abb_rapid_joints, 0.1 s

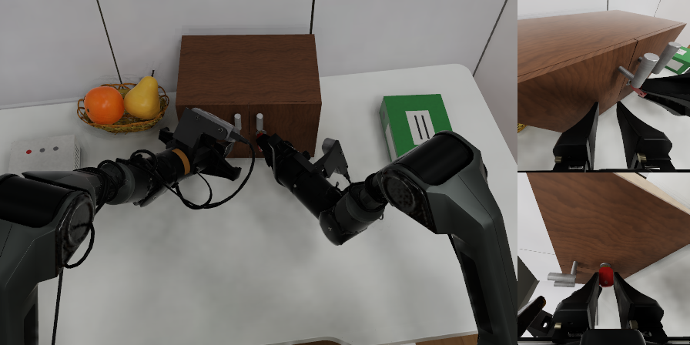R joints 28 129 -51 5 -62 72, 460 -61 87, 88 43 -20, -5 -33 -94, 23. L joints -22 126 -69 36 -26 -23, 479 21 88, 64 -58 -50, -67 -74 1, 28. Camera -125 36 869, 56 -8 -83, -14 -99 0
T_ROB_R: MoveAbsJ [27.5,129.0,-51.5,4.5,-62.3,71.8], vmax, fine, tool0;
T_ROB_R: g_MoveTo 23.2;
T_ROB_L: MoveAbsJ [-21.9,126.5,-69.3,35.9,-25.8,-23.2], vmax, fine, tool0;
T_ROB_L: g_MoveTo 28.1;

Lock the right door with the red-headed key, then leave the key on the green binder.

T_ROB_R: MoveAbsJ [27.7,128.9,-51.2,4.7,-62.4,71.8], vmax, fine, tool0;
T_ROB_R: g_MoveTo 0.0;
T_ROB_L: MoveAbsJ [-21.8,126.5,-69.4,36.0,-26.2,-23.2], vmax, fine, tool0;
T_ROB_L: g_MoveTo 28.3;
